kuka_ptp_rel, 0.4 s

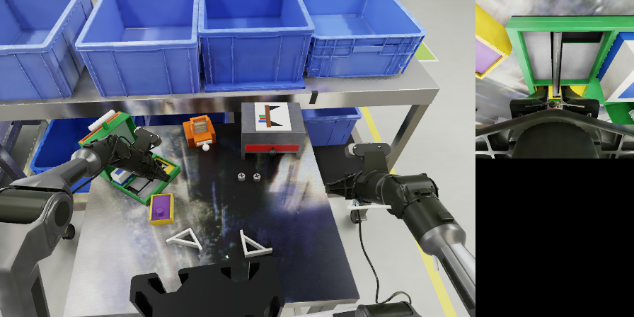R joints -3 56 -40 -2 39 2, 267 -323 163, 64 -6 -76, 9 100 0, 20. L joints -13 119 -84 -26 33 46, 476 141 32, 39 -32 -86, 64 77 0, 18. Camera -116 -6 739, 65 -9 -76, -14 -99 0

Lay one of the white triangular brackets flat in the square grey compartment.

R: GRIP(20.2)
L: PTP_REL {A1 -1.50, A2 -1.78, A3 -2.43, A4 1.69, A5 4.74, A6 0.12}
L: GRIP(18.3)
